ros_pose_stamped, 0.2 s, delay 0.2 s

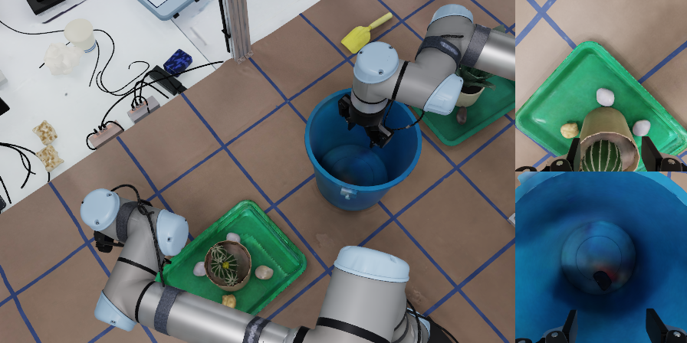R 475 28 318, -4 -5 -100, -99 -10 4, 65. L 560 545 233, -13 -16 -98, 75 -66 0, 57. Camera 158 520 1454, 32 -20 -93, -61 -79 -4
right_pose: {position: {x: 0.4754, y: 0.0276, z: 0.3176}, orientation: {x: 0.742, y: -0.670, z: 0.005, w: 0.032}}
right_gripper: {position: 0.0647}
left_pose: {position: {x: 0.5604, y: 0.5450, z: 0.2329}, orientation: {x: 0.907, y: 0.408, z: -0.094, w: 0.044}}
left_gripper: {position: 0.0575}

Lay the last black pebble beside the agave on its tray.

right_pose: {position: {x: 0.4747, y: 0.0309, z: 0.2834}, orientation: {x: 0.755, y: -0.654, z: 0.015, w: 0.051}}
right_gripper: {position: 0.0602}
left_pose: {position: {x: 0.5604, y: 0.5449, z: 0.2331}, orientation: {x: 0.907, y: 0.408, z: -0.093, w: 0.044}}
